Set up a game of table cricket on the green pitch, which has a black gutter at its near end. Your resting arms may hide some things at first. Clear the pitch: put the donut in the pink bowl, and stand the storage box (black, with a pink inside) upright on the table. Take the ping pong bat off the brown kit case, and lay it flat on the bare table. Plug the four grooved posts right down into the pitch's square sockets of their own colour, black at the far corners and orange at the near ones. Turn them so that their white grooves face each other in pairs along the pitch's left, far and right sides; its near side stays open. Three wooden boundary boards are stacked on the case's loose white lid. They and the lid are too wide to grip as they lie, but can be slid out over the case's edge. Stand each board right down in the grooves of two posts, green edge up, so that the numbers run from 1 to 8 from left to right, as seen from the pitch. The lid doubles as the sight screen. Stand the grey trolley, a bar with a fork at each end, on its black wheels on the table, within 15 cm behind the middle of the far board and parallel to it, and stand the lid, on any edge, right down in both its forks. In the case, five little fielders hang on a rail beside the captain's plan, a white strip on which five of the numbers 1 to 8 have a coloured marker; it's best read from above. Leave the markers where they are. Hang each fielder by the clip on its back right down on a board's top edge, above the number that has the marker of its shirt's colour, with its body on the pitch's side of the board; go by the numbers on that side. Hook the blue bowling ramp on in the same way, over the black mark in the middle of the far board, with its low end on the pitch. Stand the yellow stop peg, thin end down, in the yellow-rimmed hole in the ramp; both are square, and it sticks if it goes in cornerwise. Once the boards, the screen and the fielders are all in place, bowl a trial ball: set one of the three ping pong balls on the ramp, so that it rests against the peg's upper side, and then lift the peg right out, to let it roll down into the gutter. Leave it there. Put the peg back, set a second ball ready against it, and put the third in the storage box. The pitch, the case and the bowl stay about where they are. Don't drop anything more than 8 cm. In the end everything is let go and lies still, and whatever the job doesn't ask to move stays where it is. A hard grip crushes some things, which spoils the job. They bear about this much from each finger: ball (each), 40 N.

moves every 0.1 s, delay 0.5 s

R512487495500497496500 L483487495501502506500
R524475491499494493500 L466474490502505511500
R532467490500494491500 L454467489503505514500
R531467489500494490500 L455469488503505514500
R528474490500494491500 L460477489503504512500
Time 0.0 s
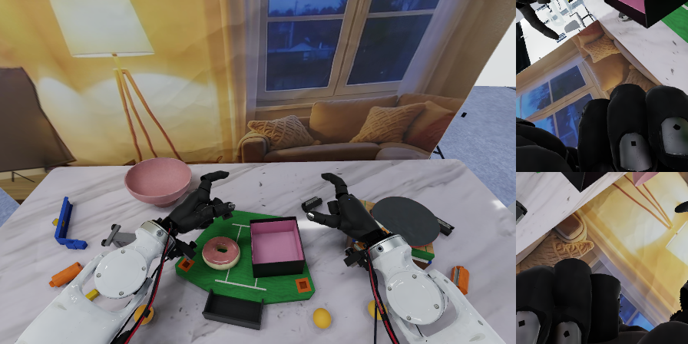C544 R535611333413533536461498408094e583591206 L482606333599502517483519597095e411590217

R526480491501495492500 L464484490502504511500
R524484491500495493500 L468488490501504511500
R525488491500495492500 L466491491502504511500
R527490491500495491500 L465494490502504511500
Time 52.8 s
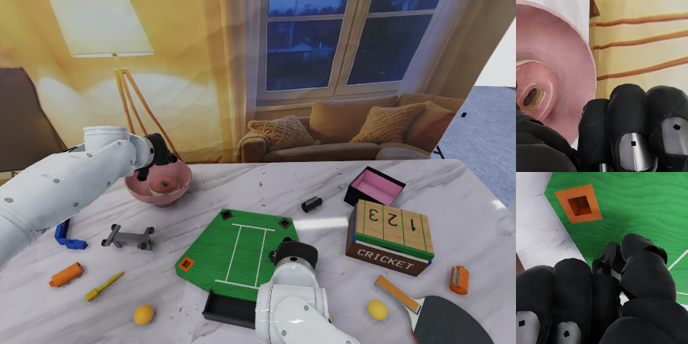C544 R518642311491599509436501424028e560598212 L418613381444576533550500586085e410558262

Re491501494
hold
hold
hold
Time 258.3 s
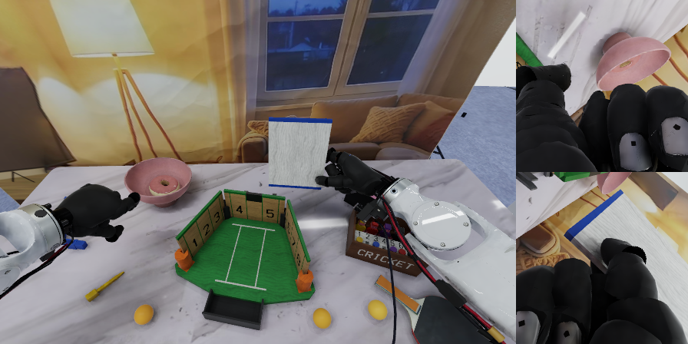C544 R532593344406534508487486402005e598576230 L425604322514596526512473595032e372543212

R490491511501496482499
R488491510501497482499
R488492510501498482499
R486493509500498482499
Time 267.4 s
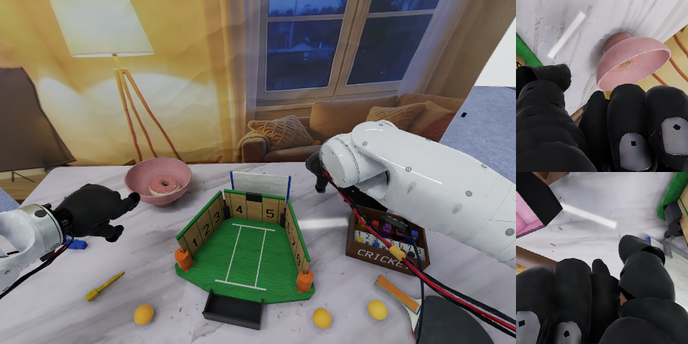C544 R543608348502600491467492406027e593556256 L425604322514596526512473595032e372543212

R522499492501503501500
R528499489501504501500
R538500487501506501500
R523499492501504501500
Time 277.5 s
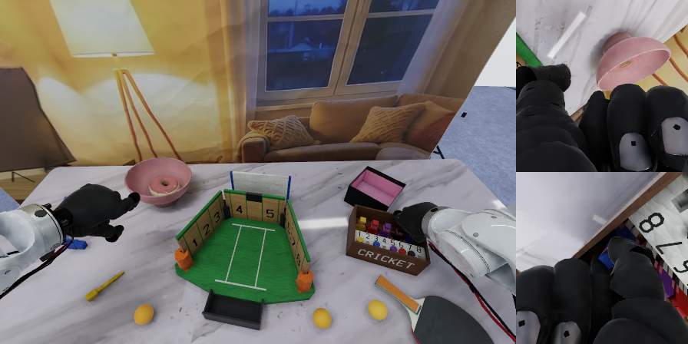C544 R600636330526596496471504404013e614555228 L425604322514596526512473595032e372543212

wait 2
R500495500
R500490501
R499485502
R499481503
R498476501
R497472500
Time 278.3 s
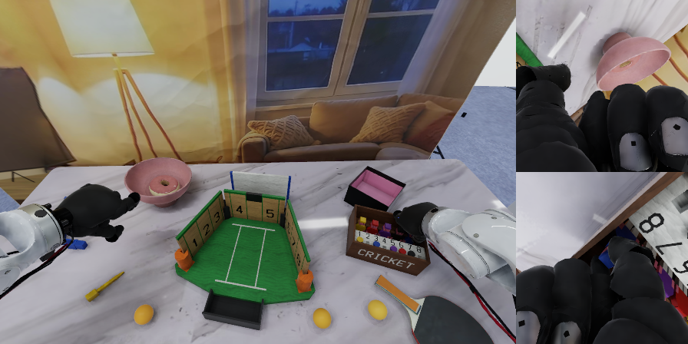C544 R601636330526596496471504404013e615554228 L425604322514596526512473595032e372543212

R485462503501495500491
R473454505501492500491
R465450506501490501491
R463452506501489501491
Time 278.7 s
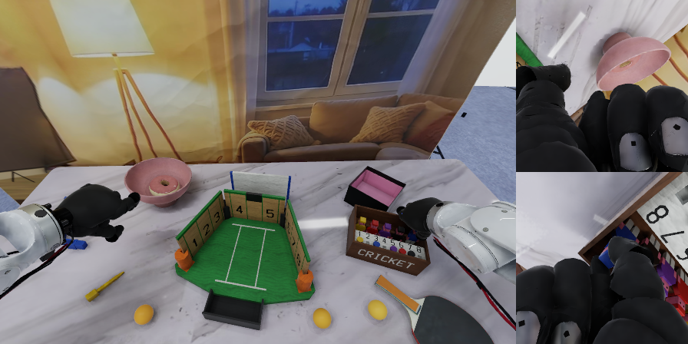C544 R601629329526596495470503405013e616551227 L425604322514596526512473595032e372543212

R458459507501487500491
R452465508501486500491
R453475507501487500491
R459483506501488500491
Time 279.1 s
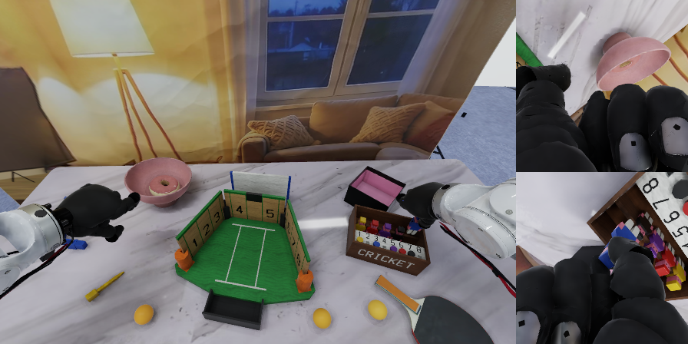C544 R592613330527596497480503402013e618547227 L425604322514596526512473595032e372543212

R463488505501489501491
R476491504501493501491
R476493503501493500491
R468493504500491500491
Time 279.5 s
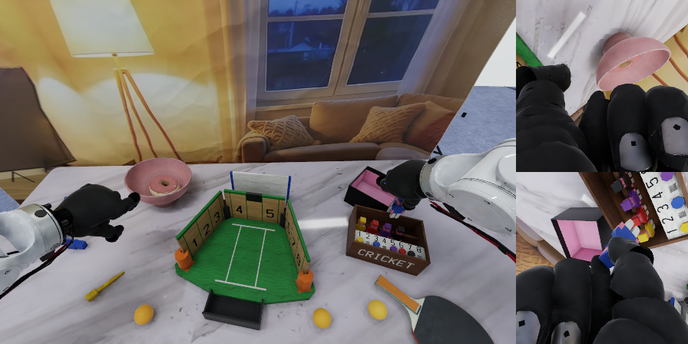C544 R575600332527596502497503400013e617547230 L425604322514596526512473595032e372543212

R460493504500489500491
R475495503500493500491
R476497503500493500491
R470498504500491500491
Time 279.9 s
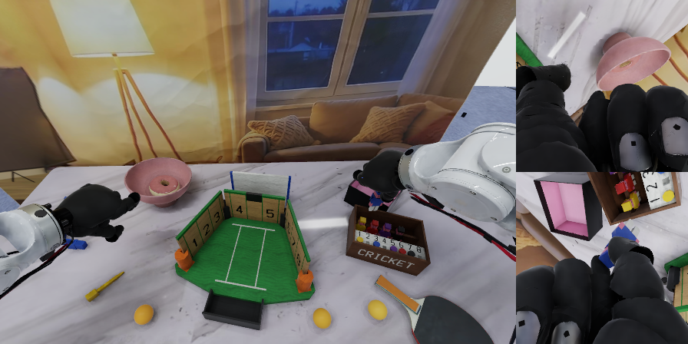C544 R564597334527596506509503401013e614549235 L425604322514596526512473595032e372543212

R461498504500489500491
R476498503500493500491
R476499502500493500491
R469499504500491500491
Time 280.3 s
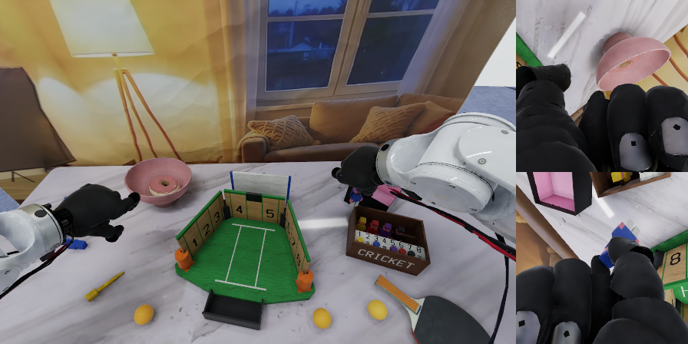C544 R553595335526596509521503402013e610551240 L425604322514596526512473595032e372543212

R460499504500489500491
R475498503500493500491
R476499502500493501491e490498512
R469500504500490500491
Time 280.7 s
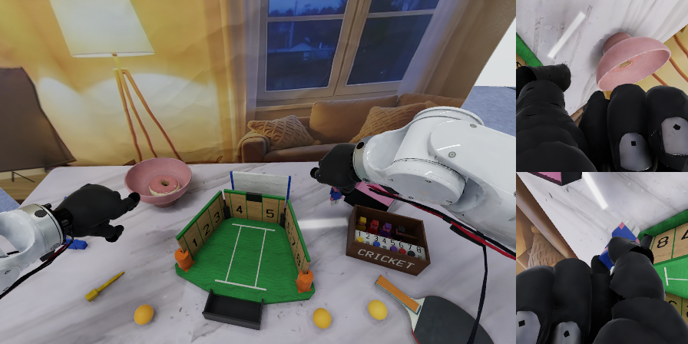C544 R542595336525596511533502406013e606553246 L425604322514596526512473595032e372543212

R461500504500488500491
R475499503500493500491
R477500503500494500491
R469501504500491500491
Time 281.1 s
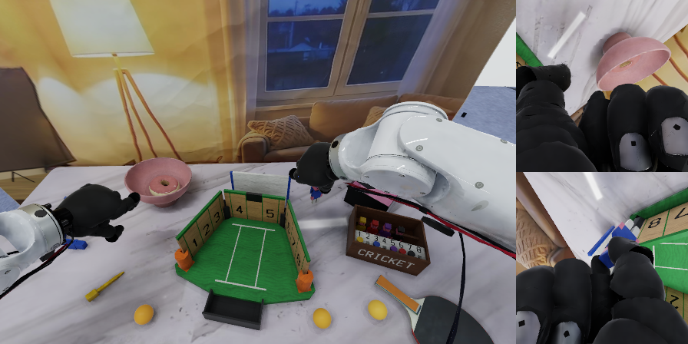C544 R530595338523596514544503410013e600554251 L425604322514596526512473595032e372543212

R461501503500489500491
R476500502500493500491
R476500503500493500491
R469501504500491500491
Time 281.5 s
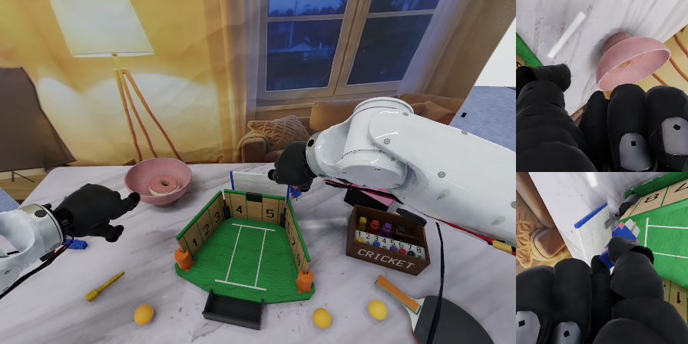C544 R518595339521596516555502416013e594554257 L425604322514596526512473595032e372543212

R461500503500489500491
R476500503500493500491
R476500503500493500491
R469501504500491499491
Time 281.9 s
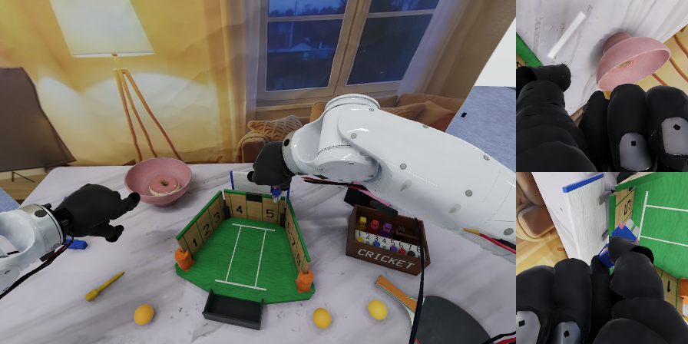C544 R508596340519596518564502423013e588554261 L425604322514596526512473595032e372543212

R461501503500489500491
R476500502501493500491
R478502503500494499491
R469504504500491499491
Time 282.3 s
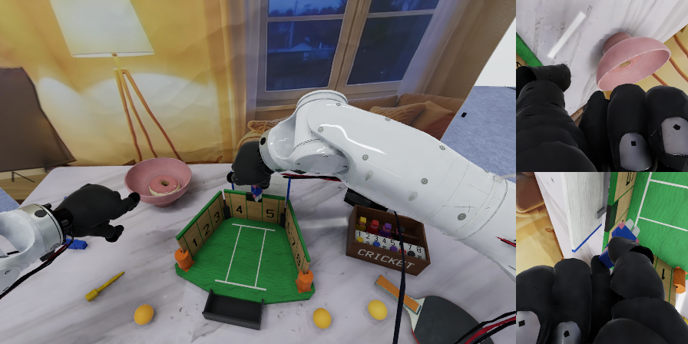C544 R495597341517596520574502432013e579554266 L425604322514596526512473595032e372543212

R464503503500490500491
R477503502500494500491
R488509503
R492514502500498500491e490495503
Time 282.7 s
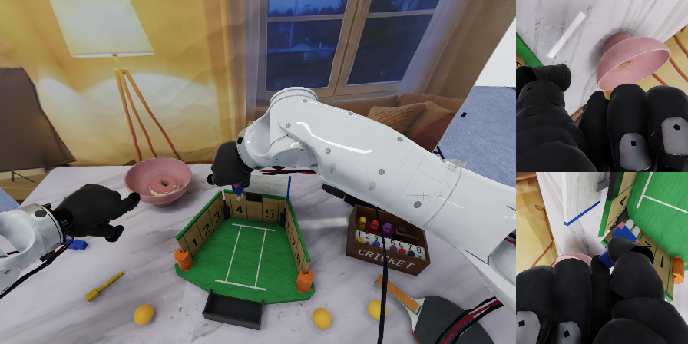C544 R484598343515596522581501442013e570552270 L425604322514596526512473595032e372543212

R492516500e491495503
R495512502
R495509501500499499491
R495507501
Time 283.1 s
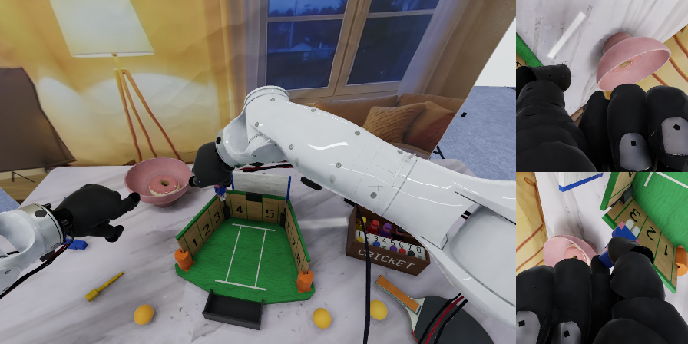C544 R474600344512596524586502450013e561551272 L425604322514596526512473595032e372543212

R495507500500498500491
R495507499
R496508499
R496507500
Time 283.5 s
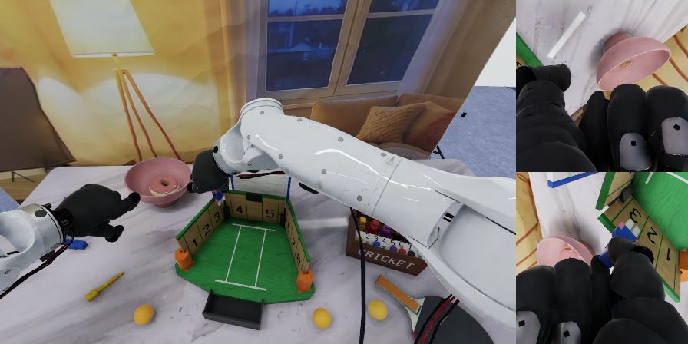C544 R472605344512597523587501451013e558550273 L425604322514596526512473595032e372543212

R497504499
R497501499
R498500499e499495502
R498500499
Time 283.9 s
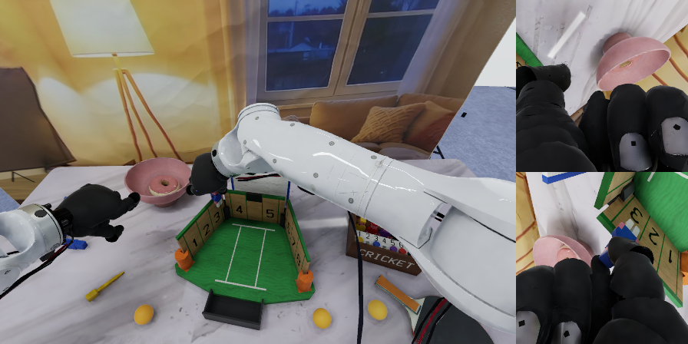C544 R470608345511597524588501452013e556550273 L425604322514596526512473595032e372543212

hold
hold
hold
hold
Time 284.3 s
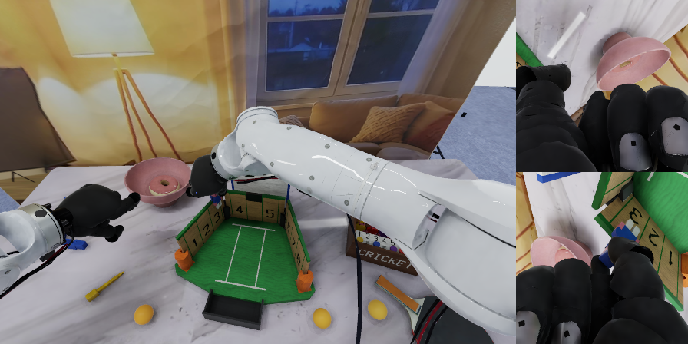C544 R470609345511597523588502452013e555550273 L425604322514596526512473595032e372543212

hold
R497500501
R494500503
R493501503
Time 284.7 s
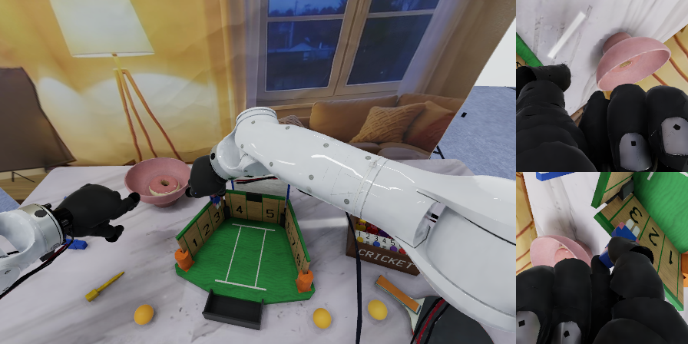C544 R470609345511597524588501453013e555549273 L425604322514596526512473595032e372543212

R493501503
R496501502
hold
hold
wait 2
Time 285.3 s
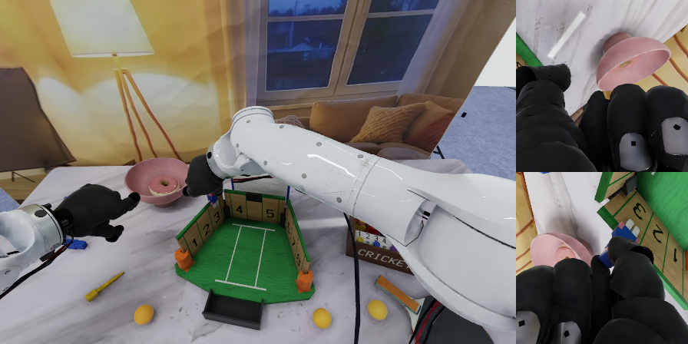C544 R467609346511597524588501452013e552549274 L425604322514596526512473595032e372543212

R500503500
R500506500
R501507500
R501509499
R500508499
R500507499
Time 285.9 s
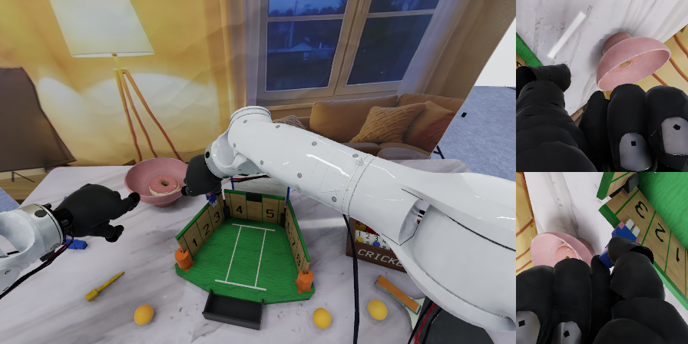C544 R467609346511596524588502453013e551549274 L425604322514596526512473595032e372543212

R500507499
R500508500
R500508499
R500505499
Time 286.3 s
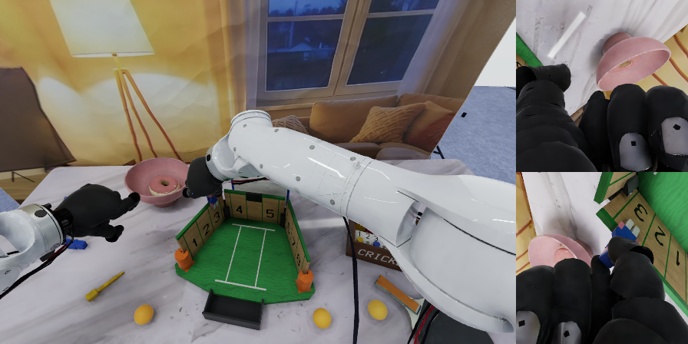C544 R467612346511596524588501453013e550550273 L425604322514596526512473595032e372543212

R499502499
hold
hold
hold
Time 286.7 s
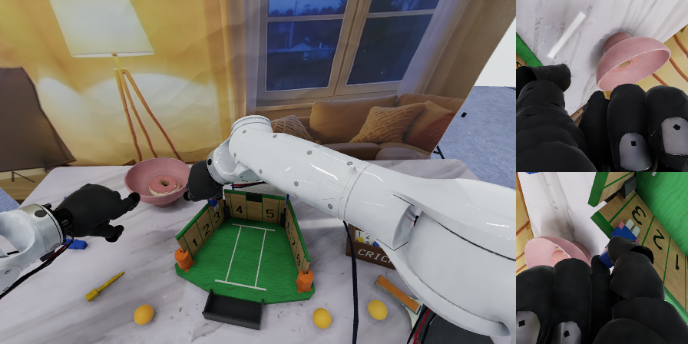C544 R467614346511596524588501453013e550550273 L425604322514596526512473595032e372543212

hold
R500501500500500500523
R500501500500500500523
R501501500500500499513
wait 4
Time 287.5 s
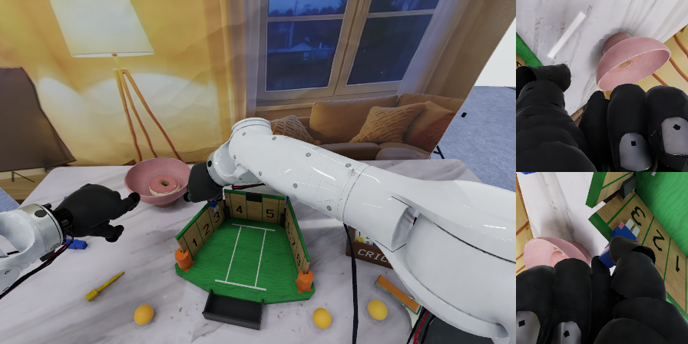C544 R467615346511597524588501453027e550551273 L425604322514596526512473595032e372543212

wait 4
R508484499499503502500
R516469499499507504500
R527474501499511506500
R533489499499513507500
R529500498498510506500
R528501496498510506500
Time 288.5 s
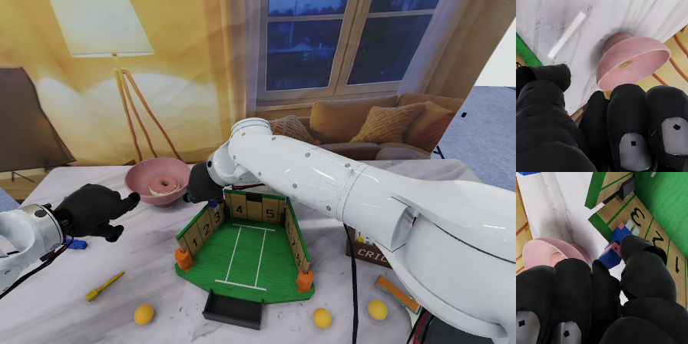C544 R468613345512597522587500451029e553551273 L425604322514596526512473595032e372543212

R532499497498513507500
R530501498498511505500
R529502498498511505500
R531501497498513507500
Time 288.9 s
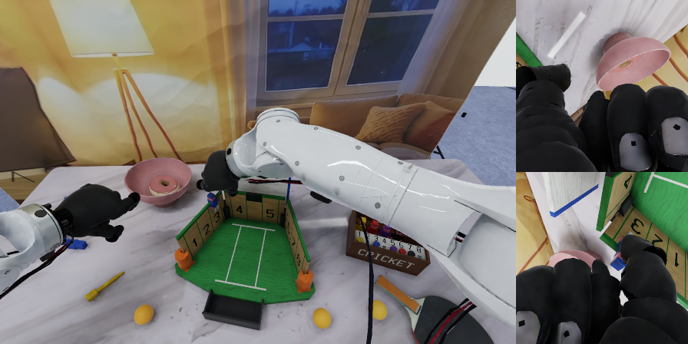C544 R480607346508598519578506438029e567553270 L425604322514596526512473595032e372543212

R530502497498511506500
R530503497498511506500
R533502498498513507500
R530504498498511505500
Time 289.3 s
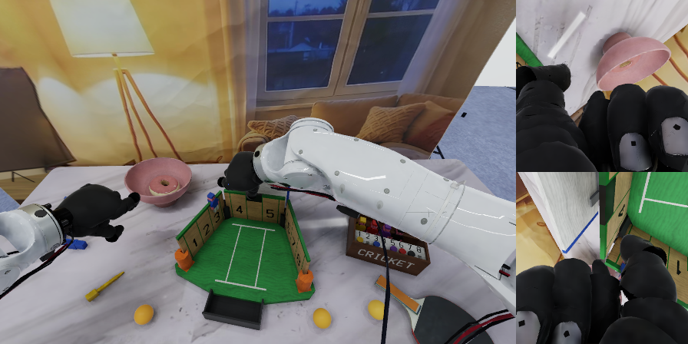C544 R491607345503599516566511425029e579556265 L425604322514596526512473595032e372543212

R529504497498511505500
R532503497498513506500
R530504499499512505500
R529505498499511506500
